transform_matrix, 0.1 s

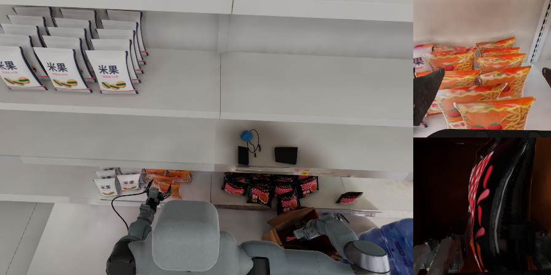R 210 -558 217, 7 17 -98, 88 45 14, 46. L 413 199 385, 95 -17 -27, -18 -98 1, 101. Camera -82 -36 1602, 55 0 -84, 4 -100 2
right matrix: -0.465 0.883 0.068 0.210 0.877 0.448 0.173 -0.558 0.122 0.140 -0.983 0.217; gripper: 0.046
left matrix: 0.263 -0.179 0.948 0.413 -0.040 -0.984 -0.175 0.199 0.964 0.008 -0.266 0.385; gripper: 0.101

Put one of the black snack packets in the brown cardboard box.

right matrix: -0.464 0.884 0.059 0.208 0.876 0.447 0.181 -0.561 0.133 0.136 -0.982 0.180; gripper: 0.043
